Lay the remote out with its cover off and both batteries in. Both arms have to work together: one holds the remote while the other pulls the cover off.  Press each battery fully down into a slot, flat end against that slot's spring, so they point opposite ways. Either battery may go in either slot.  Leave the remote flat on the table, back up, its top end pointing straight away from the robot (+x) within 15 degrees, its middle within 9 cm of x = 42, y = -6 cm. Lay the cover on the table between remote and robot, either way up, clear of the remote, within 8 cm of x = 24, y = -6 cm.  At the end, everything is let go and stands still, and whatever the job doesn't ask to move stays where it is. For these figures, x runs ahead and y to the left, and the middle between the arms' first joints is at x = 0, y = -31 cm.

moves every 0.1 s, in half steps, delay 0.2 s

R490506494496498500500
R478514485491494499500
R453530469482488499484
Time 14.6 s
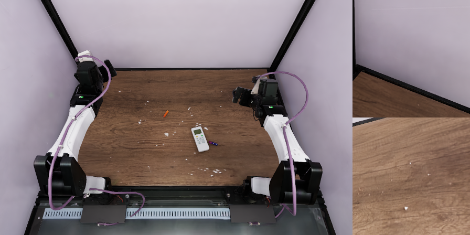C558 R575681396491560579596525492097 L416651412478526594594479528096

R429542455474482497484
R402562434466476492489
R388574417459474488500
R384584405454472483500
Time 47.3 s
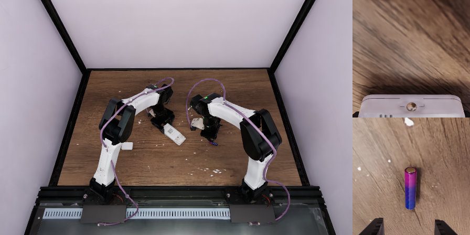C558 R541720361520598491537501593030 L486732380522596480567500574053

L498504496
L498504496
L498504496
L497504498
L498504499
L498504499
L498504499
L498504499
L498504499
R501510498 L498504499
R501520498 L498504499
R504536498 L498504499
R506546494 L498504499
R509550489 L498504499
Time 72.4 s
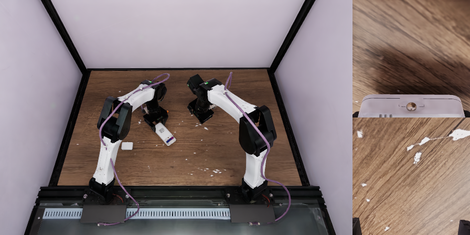C558 R528707387489599511559515421060 L470729384511596474581506559053

R580478562496510502500 L355462587514594492490
R558484543495506504500 L377468577509586492490
R542486527496504502500 L396476565505576491490
R521488512 L431484543501556491490
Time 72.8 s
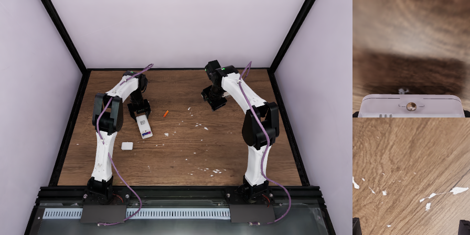C558 R543703399491599512550515415060 L446731397502596472597504522053

R507490504 L460490530499540490490
R500492500500496504500 L480492523502526492490
R499494502500496504500 L486498520505514496490
R499494502501498505500 L487500518506508497490
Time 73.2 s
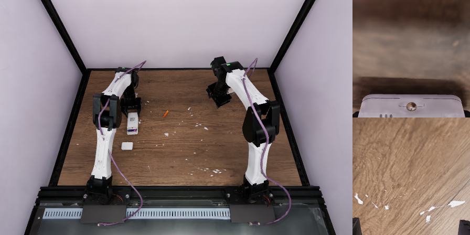C558 R545703400491599511550514414060 L440732400500594467600501504053

R498494503501498505500 L489502519508504498490
R498494503 L489500519508502498490
R499494502 L489500519508502498490
R499494502 L489502519508502498490
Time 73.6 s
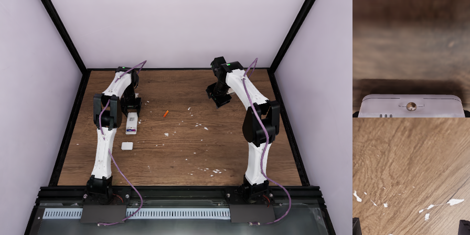C558 R544703400490599511551514415060 L440732400500594466600501501053

R501494503 L489500519508500498490
R501494503 L489500519507500500490
R501494503 L492500518509498501490
R502496501 L492500518509498501490
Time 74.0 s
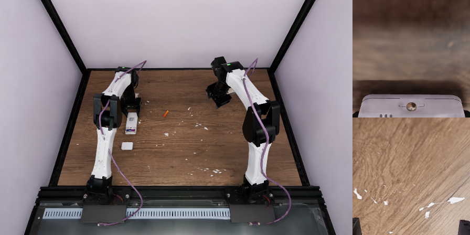C558 R544702400489599511551515415060 L440732400500594466600500500053

L493500517509498501490
L495500516509498501490
L495500516509498501490
L495500513507498500490
L495500513507498500490
L496500514507498500490
L496500514507498500490
L497500512507498500490
L497500512507500500490
L497500512507500500490
L497500512507500500490
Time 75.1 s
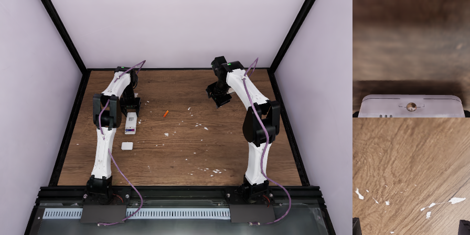C558 R544702400489599511551515415060 L439732400500594466600500500053

L497500512507500500490
L497500512507498500490
L499500513507498500524
L499500513507498500524
L500500512507500500522
L506494501
L509494501
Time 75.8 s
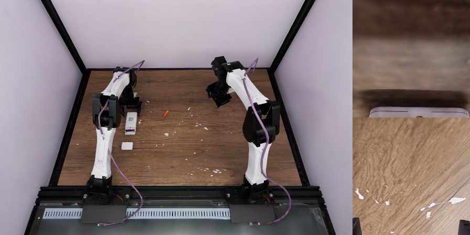C558 R544702400489599511551515415060 L437732401500595468600500501076

L509494501
L509494501
L509488501
L509480501504500500500
L509466501507500500500
L509450501510500499500
L519436499513502498500
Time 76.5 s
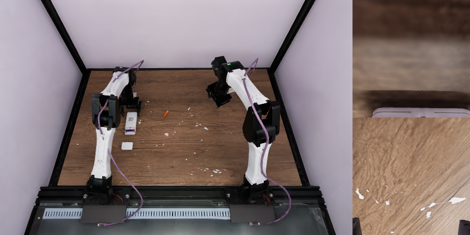C558 R544702400489599511551515415060 L437732401500595468600500501076

L527420502515502497500
L556410502520508498500
L581402503523512497500
L627404504529526494500
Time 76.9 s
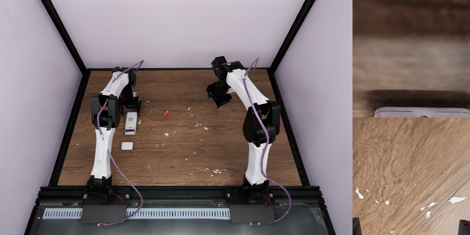C558 R544702400489599511551515415060 L437731402500596471600500501076

L661408505533536491500
L680420509538546490500
L684428514543550486500
L663440518543548486460
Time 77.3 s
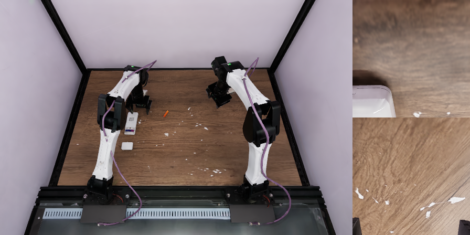C558 R544702400489599511551515415060 L457727402496598480599500483076

L643446520542544483460
L607446522537534484468
L580446521530526485493
L547446515520518489500
